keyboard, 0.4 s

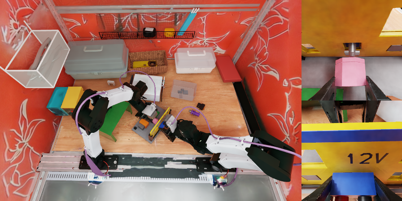R 52 777 299, -71 47 53, 60 1 80, 43. L -3 784 341, 61 68 -39, -57 4 -82, 32. Camera 845, -2 86 51, 100 2 0

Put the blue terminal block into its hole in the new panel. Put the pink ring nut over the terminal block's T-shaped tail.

R> x43 L> d2 r2 s2 e1 x32
